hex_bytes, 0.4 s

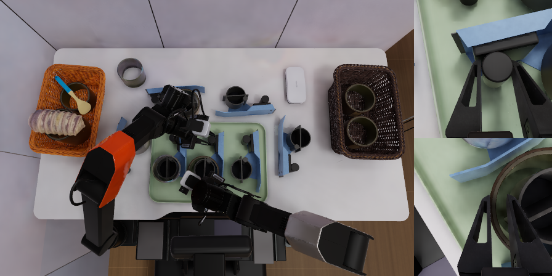R -39 788 18, -51 80 30, 51 0 86, 13. L 5 795 156, 76 62 -20, -25 0 -97, 26. Camera 847, -1 98 20, 100 1 0

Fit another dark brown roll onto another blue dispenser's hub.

80E7FA80280B810800DE280E80A8017F6814800940
